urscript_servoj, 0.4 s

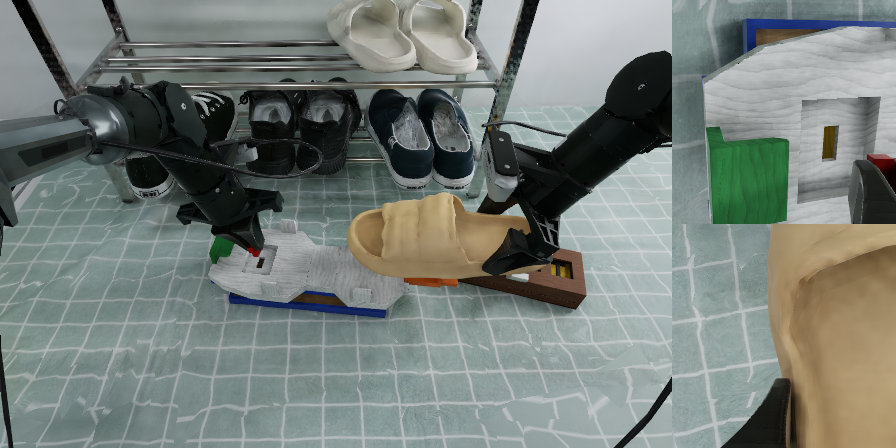R joints 8 101 -77 30 66 -85, 348 -159 137, 6 42 -91, 99 -15 0, 83. L joints -9 108 -83 -22 59 2, 389 150 91, 6 -30 -95, -13 -95 29, 8. Camera 2 35 527, 69 0 -72, -1 -100 0
servoj([0.1413, 1.7578, -1.3471, 0.5184, 1.1511, -1.4918]) # right
rq_move(32) # right
servoj([-0.1616, 1.8915, -1.4504, -0.3909, 1.0310, 0.0329]) # left
rq_move(234) # left

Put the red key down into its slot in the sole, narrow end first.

rq_move(95) # right
servoj([-0.1643, 1.9023, -1.4120, -0.3985, 0.9719, 0.0562]) # left
rq_move(255) # left
